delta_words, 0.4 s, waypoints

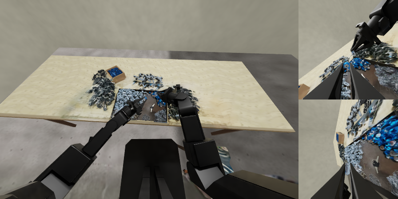R 60 455 307, -67 45 59, 37 89 -25, 11. L -29 440 254, 71 2 71, 64 42 -65, 15. Base. Camera 614, 0 87 50, 100 0 0

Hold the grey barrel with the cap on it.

R right 31 up 29 away 11 tipaway 17 cw 4 tipleft 21 close 11 L right 51 up 5 near 5 tipaway 5 ccw 3 tipleft 4 close 15 B500500500
